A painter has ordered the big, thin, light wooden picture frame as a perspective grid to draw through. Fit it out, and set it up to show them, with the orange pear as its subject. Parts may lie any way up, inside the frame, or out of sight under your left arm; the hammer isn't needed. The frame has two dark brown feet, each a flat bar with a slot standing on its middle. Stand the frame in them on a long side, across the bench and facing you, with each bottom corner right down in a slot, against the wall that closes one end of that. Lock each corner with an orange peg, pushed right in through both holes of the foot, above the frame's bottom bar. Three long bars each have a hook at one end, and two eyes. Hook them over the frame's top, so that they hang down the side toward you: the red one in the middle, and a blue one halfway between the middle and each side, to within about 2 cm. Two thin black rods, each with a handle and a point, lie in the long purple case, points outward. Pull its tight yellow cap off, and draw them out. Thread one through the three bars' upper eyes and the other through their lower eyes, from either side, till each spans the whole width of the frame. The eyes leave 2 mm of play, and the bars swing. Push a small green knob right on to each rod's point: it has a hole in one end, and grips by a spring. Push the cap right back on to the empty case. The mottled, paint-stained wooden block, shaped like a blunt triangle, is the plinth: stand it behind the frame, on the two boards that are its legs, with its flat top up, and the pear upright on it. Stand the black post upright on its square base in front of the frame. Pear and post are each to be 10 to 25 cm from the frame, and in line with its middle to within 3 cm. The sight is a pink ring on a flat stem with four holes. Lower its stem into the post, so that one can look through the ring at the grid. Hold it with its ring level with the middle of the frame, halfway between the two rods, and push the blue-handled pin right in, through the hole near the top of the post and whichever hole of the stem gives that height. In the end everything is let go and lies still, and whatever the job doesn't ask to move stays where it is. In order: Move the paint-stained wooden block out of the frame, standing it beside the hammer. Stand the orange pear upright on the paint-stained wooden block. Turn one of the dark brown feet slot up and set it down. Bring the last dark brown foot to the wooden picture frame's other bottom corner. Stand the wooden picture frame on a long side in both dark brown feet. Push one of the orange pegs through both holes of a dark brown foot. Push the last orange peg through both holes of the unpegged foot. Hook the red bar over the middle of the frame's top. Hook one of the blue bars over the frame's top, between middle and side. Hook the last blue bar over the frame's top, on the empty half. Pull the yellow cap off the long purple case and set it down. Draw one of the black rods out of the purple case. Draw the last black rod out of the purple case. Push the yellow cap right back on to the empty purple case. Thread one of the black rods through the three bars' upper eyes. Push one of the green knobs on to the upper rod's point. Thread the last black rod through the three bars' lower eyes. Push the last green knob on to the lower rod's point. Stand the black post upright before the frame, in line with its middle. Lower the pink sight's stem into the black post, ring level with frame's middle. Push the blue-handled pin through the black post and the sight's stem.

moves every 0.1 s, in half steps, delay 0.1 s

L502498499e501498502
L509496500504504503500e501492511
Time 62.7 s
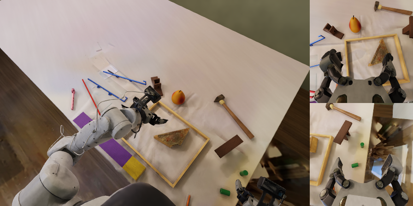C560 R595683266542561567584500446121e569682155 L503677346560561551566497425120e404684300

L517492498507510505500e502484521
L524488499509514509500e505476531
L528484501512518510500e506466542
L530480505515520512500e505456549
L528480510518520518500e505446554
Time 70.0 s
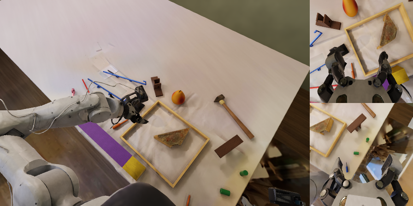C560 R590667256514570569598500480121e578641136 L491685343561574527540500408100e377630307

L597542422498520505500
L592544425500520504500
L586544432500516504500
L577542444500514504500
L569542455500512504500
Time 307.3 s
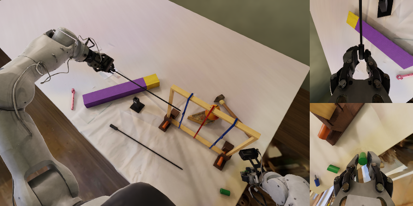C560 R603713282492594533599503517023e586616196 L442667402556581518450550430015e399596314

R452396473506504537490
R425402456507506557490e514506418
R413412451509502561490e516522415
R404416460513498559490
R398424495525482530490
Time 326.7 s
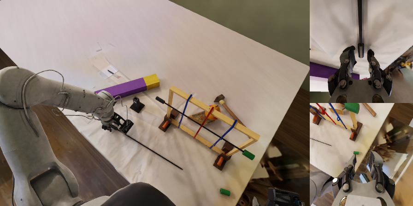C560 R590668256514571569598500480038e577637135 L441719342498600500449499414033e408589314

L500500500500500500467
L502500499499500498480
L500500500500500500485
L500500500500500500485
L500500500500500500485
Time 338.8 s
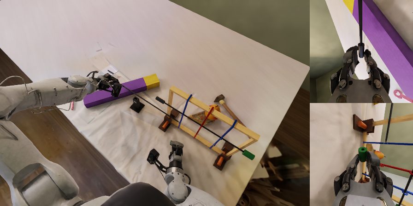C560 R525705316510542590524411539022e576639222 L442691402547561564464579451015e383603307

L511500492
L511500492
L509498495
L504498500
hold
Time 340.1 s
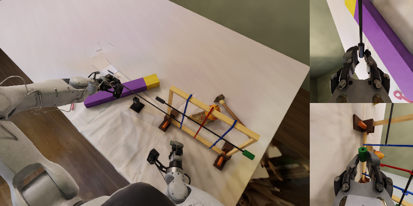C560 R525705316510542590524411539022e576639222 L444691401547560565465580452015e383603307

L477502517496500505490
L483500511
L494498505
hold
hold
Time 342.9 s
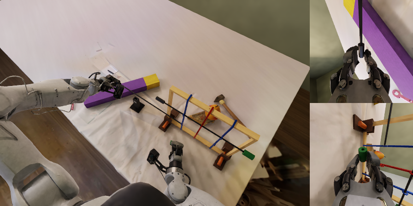C560 R525705316510542590524411539022e576639222 L445692400546561564464579451015e383602307

L506498499
hold
hold
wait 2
L495502503502500499490
L489502506505500497490
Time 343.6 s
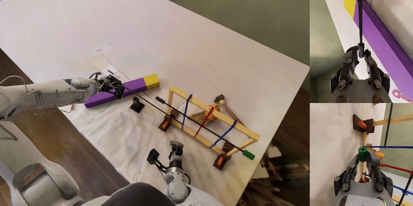C560 R525705316510542590524411539022e576639222 L446691400547561564464580451015e383602307

L482502509502498499490
L480502513495498503490
L477500517
L478498518
L485500510
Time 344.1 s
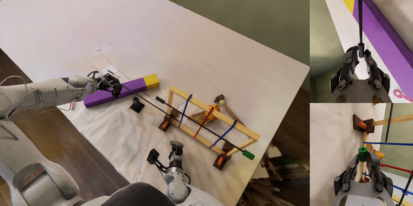C560 R525705316510542590524411539022e576639222 L442691403546561564465579451015e383603307

L493502504
hold
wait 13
L503500496504502498490
L508500494504502495490
L511502490499500498490
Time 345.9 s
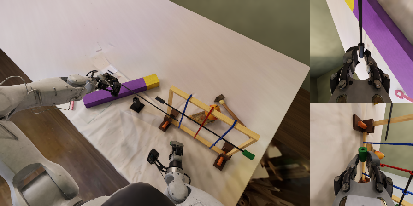C560 R525705316510542590524411539022e576639222 L441691403547559565465580452015e383603307

L511500492496500502490
L511496494
L510498493
L510500493
L510498493
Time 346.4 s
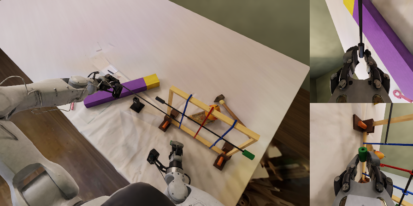C560 R525705316510542590524411539022e576639222 L444692401547561564464579451015e383603307

L507496496
L504498498
hold
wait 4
L496498505502498499490
L490498507505498497490
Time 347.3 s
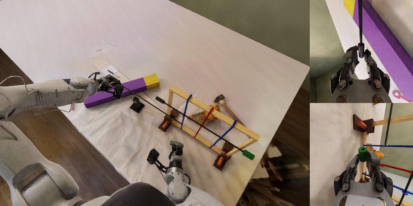C560 R525705316510542590524411539022e576639222 L445691401547560565465580451015e383603307

L485502510502500499490
L482504509496500505490
L481502512
L486500512
L489502506
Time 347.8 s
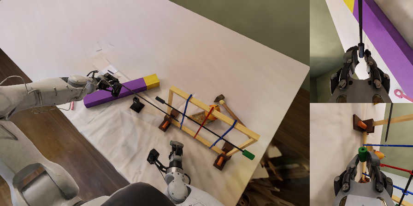C560 R525705316510542590524411539022e576639222 L441691403546561565464579451015e383603307

L494504501
L497504499
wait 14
L504500495503500496490
L510498493504500495490
L511498492499500498490
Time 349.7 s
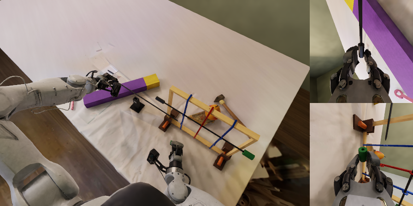C560 R525705316510542590524411539022e576639222 L441691403546560565465580451015e383603307

L511498494496500502490
L513494495
L514496493
L515496490
L516496492
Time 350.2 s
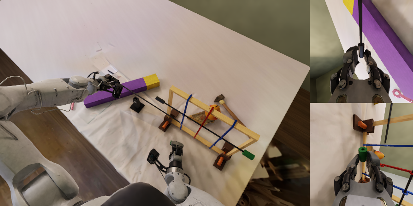C560 R525705316510542590524411539022e576639222 L443692401546561564464579450015e383603307

L516494492
L516494492
L511496494
L507494501
L504494503
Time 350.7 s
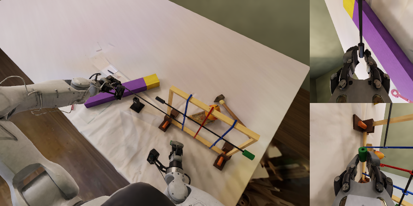C560 R525705316510542590524411539022e576639222 L446692399546561564464579450015e383602307

L503496501
hold
hold
hold
hold
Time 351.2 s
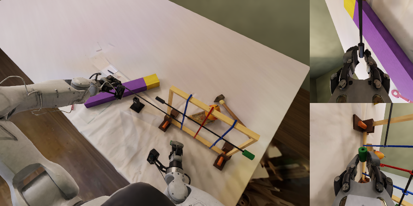C560 R525705316510542590524411539022e576639222 L446692399546561564464579450015e383602307

L505498497502500499490
L511498494505500497490
L521500484502502499490
L530504475495502503490
L544500468
L555500462
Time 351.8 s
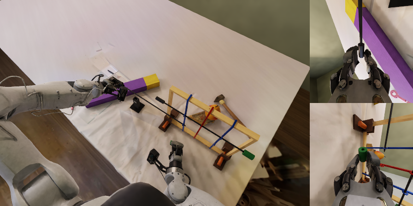C560 R525705316510542590524411539022e576639222 L451691396546561565464579451015e383602307

L550502462
L541504467
L527502479
L519504485
L514502488
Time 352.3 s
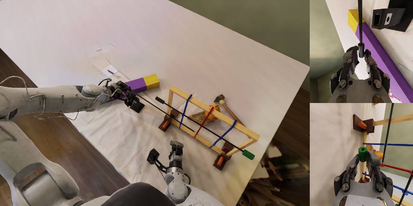C560 R525705316510542590524411539022e576639222 L461691389546561564464579451015e384603308

L514504488
L514502488
L514502488
L510502493
L503502496
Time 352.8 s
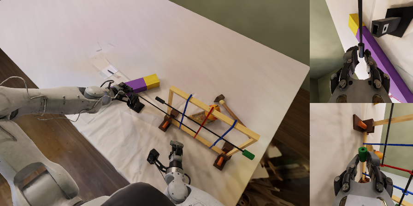C560 R525705316510542590524411539022e576639222 L463691387546561564464579451015e384604308

hold
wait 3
L506502495504500498490
L510502493505498497490
L522506482500500500490
L534502475495500503490
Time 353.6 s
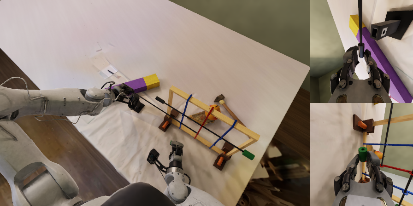C560 R525705316510542590524411539022e576639222 L465691386546560566465580452015e384605309

L549502463
L558500456
L555502458
L545502465
L529504478
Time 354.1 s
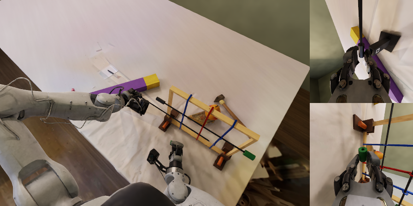C560 R525705316510542590524411539022e576639222 L477691377545561565464579450015e386608312

L519502485
L513502491
L513500491
L511500492
L513500491
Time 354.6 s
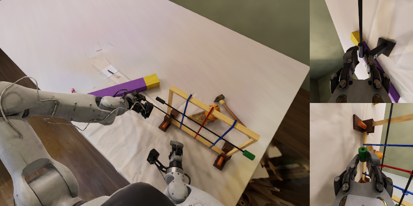C560 R525705316510542590524411539022e576639222 L481691374546562564464579450015e389608314

L508500494
L503500496
hold
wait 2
R519496490499502498490 L504500498504500498490
R542494480499506498490 L511500494505500497490
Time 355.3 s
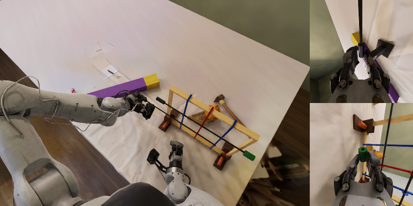C560 R526705316510542590524411539022e577638221 L482691373546561565464579451015e391607315

R571488467496510497490 L518504486500500500490
R587484459495514496490 L522502482496500502490
R598480454495516494490 L529500478
R598482451495516494490 L534500475
R601482452495516496490e533484417 L544500468
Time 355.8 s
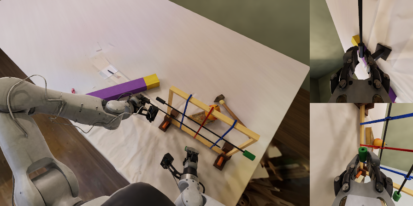C560 R545702307521545587525412540022e584633209 L487691369546561565465579450015e396605317

R601482452495516496490e530488414 L549500465
R599480453495516496490 L553500463
R599478453495514496490 L552502461
R599480453495516496490 L547502464
R602480453495518496490 L542502469
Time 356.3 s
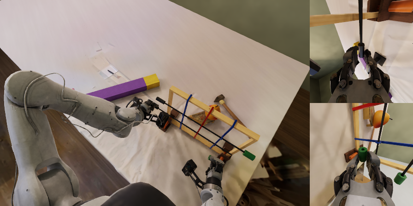C560 R573697293536548580527413540022e590629187 L500691360546561565465579450015e409602321

R600480454495516496490 L533500476
R603480455495516496490e501504420 L528500481e524506508
R600480462495516496490e499508433 L515500490e510508506
R593480467497516495490 L507500496
R566482493498512496490
